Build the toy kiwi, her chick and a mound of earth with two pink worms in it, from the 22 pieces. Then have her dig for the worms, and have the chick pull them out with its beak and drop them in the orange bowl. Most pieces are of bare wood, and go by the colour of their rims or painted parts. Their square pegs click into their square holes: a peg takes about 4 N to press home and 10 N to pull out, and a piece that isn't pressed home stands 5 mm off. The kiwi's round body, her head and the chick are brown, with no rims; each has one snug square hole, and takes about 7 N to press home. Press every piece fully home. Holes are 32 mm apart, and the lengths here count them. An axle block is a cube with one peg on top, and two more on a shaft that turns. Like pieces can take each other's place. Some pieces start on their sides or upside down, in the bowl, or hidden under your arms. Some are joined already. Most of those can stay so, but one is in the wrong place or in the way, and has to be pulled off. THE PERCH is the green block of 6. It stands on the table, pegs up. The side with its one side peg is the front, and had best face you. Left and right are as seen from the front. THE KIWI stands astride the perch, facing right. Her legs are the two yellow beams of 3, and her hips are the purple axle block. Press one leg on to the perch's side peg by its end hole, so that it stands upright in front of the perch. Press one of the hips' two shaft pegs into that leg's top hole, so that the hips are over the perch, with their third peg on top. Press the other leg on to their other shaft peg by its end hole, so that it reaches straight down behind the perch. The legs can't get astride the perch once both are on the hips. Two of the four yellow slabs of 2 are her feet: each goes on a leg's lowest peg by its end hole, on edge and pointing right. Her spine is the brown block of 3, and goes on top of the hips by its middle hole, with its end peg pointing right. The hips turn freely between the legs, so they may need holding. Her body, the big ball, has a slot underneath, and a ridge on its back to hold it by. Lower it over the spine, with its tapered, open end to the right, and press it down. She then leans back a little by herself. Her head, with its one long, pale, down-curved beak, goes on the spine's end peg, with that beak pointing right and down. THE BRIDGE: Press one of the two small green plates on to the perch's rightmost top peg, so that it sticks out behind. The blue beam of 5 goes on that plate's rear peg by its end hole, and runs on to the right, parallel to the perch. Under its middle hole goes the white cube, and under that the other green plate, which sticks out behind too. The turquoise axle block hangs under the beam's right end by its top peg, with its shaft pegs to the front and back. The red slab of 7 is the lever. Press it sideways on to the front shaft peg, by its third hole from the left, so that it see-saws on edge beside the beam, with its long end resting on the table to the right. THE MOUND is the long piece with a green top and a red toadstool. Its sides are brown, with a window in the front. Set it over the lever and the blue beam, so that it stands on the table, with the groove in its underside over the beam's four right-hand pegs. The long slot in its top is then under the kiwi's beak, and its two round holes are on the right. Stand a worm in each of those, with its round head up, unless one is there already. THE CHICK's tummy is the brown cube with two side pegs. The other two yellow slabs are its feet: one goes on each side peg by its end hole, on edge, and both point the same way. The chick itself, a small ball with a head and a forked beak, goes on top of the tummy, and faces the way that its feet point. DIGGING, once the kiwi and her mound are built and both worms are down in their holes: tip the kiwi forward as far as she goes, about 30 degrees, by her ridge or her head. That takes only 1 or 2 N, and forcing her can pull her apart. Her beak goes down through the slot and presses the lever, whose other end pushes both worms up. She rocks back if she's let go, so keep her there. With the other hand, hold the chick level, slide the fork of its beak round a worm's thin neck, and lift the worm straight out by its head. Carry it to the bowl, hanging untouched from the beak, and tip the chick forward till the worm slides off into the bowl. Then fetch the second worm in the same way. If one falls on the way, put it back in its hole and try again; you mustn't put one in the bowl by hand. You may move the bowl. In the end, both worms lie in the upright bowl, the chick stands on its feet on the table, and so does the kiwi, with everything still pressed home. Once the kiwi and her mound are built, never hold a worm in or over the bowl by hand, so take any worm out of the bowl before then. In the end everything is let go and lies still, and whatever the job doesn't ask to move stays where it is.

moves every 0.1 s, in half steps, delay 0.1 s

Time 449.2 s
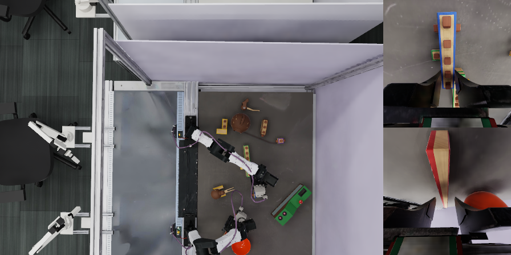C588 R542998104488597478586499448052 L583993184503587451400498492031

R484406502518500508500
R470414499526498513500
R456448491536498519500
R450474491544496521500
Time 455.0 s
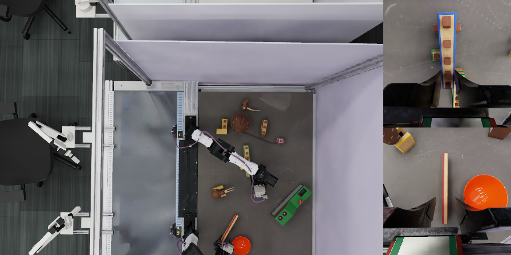C588 R537992097542555572587499450052 L583993184503587451400498492031

R506498516512502492482
R506498516512502492486
R506498516512502492500
R506498516512502492500
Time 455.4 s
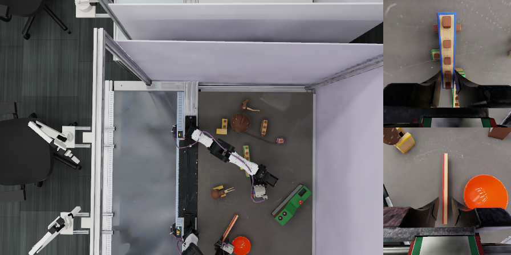C588 R538992097542555572587500450034 L583993184503587451400498492031

R506498516510502492500
R506504518510502492500
R508510518508502494500
R510514520508502494500
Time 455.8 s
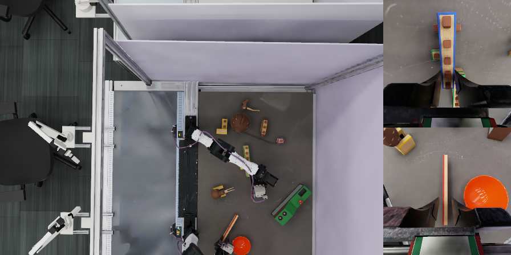C588 R538992098543554573586499450034 L583993184503587451400498492031

R510516518508502494500
R510516520508502496500
R510516522508502496500
R512516522508502496500
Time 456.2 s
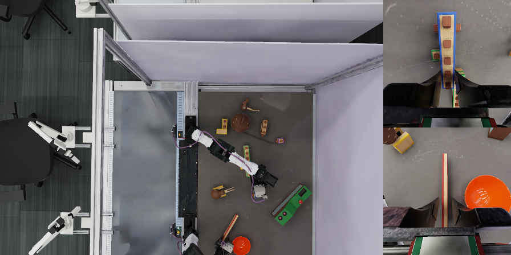C588 R538994098544553572586498449034 L583993184503587451400498492031

R512516522508502496500
R512516520508502496500
R510516520508502496500
R510516520508502496500
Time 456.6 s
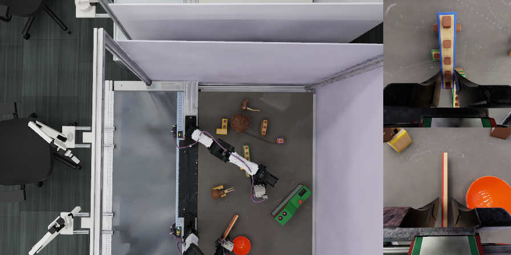C588 R539997100544554572586498450034 L583993184503587451400498492031

R510516522510502496500
R510514522510502496500
R508510520510502498500
R506504518508502498500
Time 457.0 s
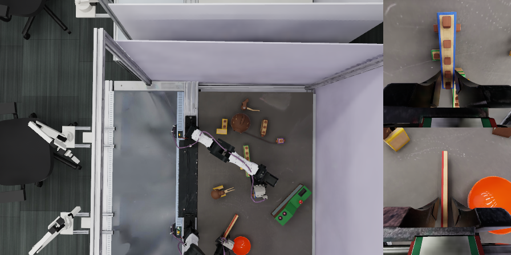C588 R540999101544553572586498450034 L583993184503587451400498492031

R506500516508502496500
R504498516508502496500
R502498516508502496500
R502498516508502496500
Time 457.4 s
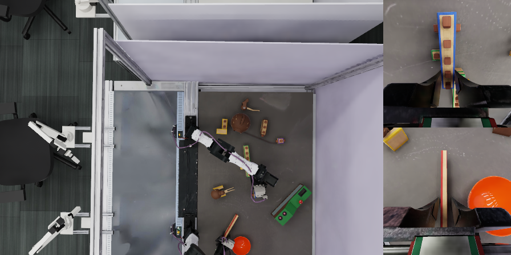C588 R540999101544553572586498449034 L583993184503587451400498492031

R502496516508500496500
R504496516508500496500
R504494514508500496500
R504494514508500496500
R504494514508500496500
R504494514508500496500
R504494514508500496500
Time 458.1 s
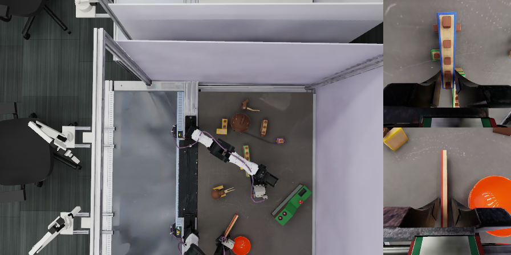C588 R540999101544553572586498449034 L583993184503587451400498492031

R502496514508500496500
R500498510506500498500
R500500508
R500502504
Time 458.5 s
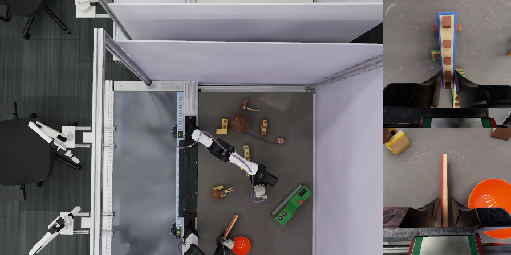C588 R541999102545551574586498449034 L583993184503587451400498492031

R500502504
R498502502
R498502502
R498504502
R498502502
R498502502
R498502502
R498502502
R498504502502500500466
R498504502502500500466
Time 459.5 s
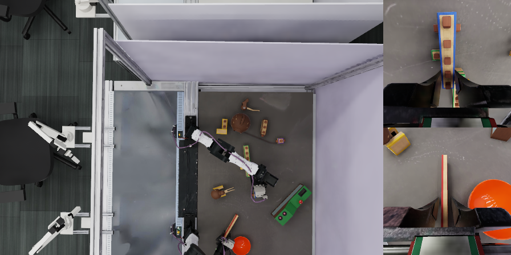C588 R541999103545550574586498449028 L583993184503587451400498492031

R498504502500500500478
R498502500500500500486
R498502500500500500486
R498502500500500500486
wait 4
R498496500
R498490500
R502474502
R506458502498496500490
R520430508498490498490
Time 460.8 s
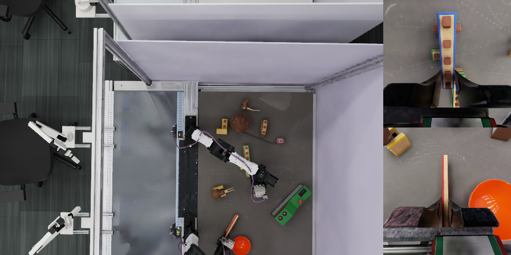C588 R541999103545550574586499449015 L583993184503587451400498492031

R538408507494482494490
R558396515492472490490
R565396527492466490490
R563414543494462492490
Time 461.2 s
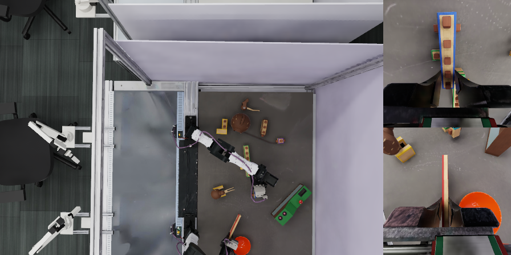C588 R547988105539550577590495457015 L583993184503587451400498492031

R561434551496460494490
R541460539496470500490
R543474541496470498490
R547480547494468494490
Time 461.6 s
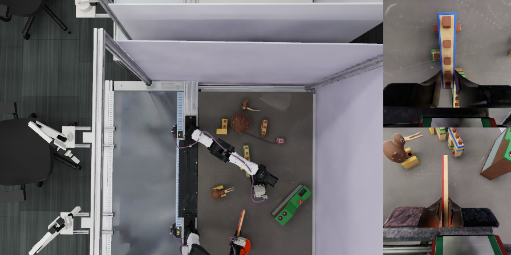C588 R556980112525550583597492476015 L583993184503587451400498492031

R547482543494470492490
R549488551492468488490
R549492553492468488490
R547492549492470488490
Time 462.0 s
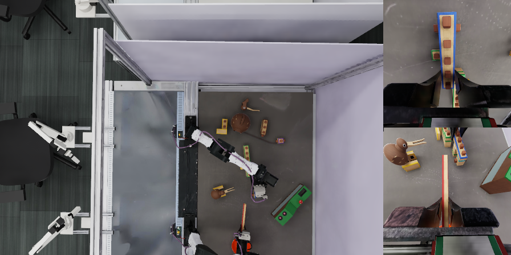C588 R563980120513550586599489491015 L583993184503587451400498492031

R547504559492468488490
R543514559492470488490
R539514553492474488490
R541524555492474484490
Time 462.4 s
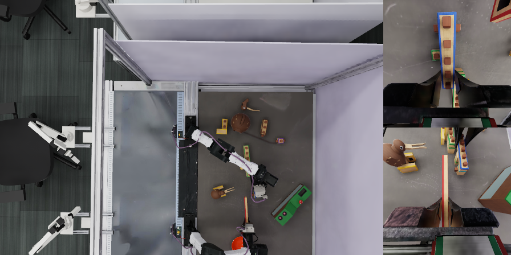C588 R568982131501549587599487507015 L583993184503587451400498492031

R541528551492476482490
R545530549492476480490
R541520533492482480490
R539516527494486480490
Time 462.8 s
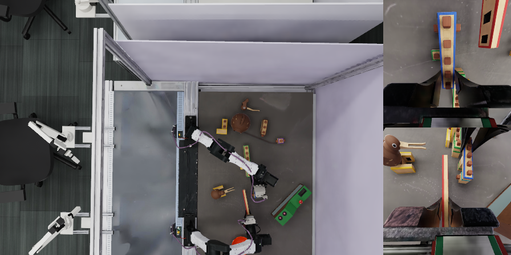C588 R570988140491550586597486519015 L583993184503587451400498492031

R534510519494488480490
R534510521494488482490
R530510521494488484490
R528508519494490484490
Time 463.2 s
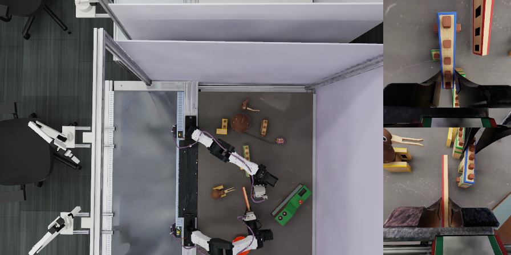C588 R572992144487550586596484524015 L583993184503587451400498492031

R528502513494492484490
R528500511494494484490
R528502511494494484490
R528504511494492486490
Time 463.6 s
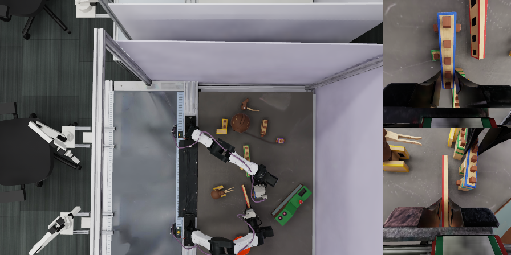C588 R572994147485550585595482527015 L583993184503587451400498492031

R526504511494492486490
R526500506494494488490
R524494504494496488490
R524490500496498486490
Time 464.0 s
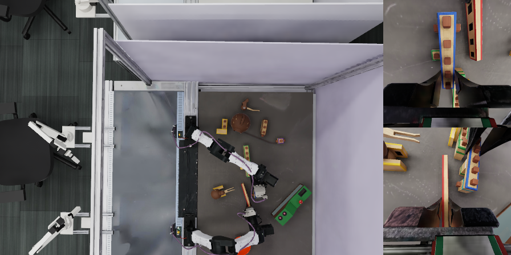C588 R572996148484550585594482529015 L583993184503587451400498492031

R524490500496498486490
R522490500496498488490
R520490500494498488490
R520490500494498490490
